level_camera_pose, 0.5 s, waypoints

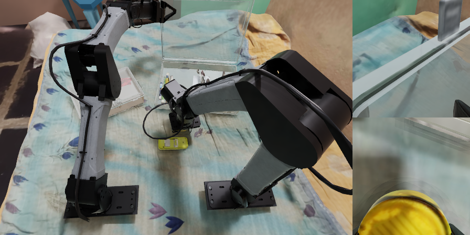R 35 585 296, -2 97 25, 98 -4 22, 55. L -27 353 686, 77 27 57, 63 -18 -76, 61. Camera 603, 1 87 49, 100 -1 0
R509646324498597525598496522055 L493588422577527557563482424061

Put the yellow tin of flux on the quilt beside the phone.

R507648325495596527597499522013
